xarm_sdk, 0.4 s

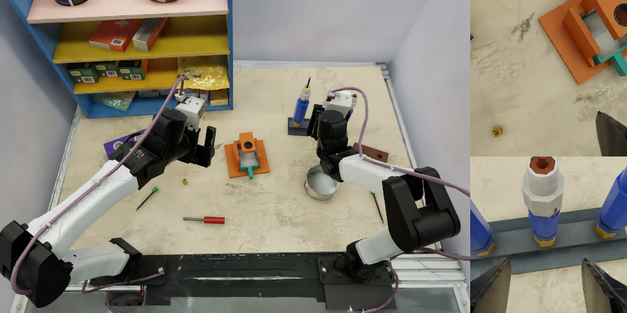R 413 -253 125, 91 -21 -35, -22 -98 0, 47. L 286 120 196, 70 -36 -62, -38 -92 10, 86. Camera -165 22 949, 49 0 -87, -1 -100 0
right.set_servo_cartesian([412.8, -252.7, 124.8, 179.3, -69.7, -12.1])
right.set_gripper_position(469)
left.set_servo_cartesian([286.0, 119.5, 196.1, 171.1, -51.1, -15.7])
left.set_gripper_position(850)

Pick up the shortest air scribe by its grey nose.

right.set_servo_cartesian([419.0, -253.7, 135.2, 179.9, -71.9, -13.4])
right.set_gripper_position(465)
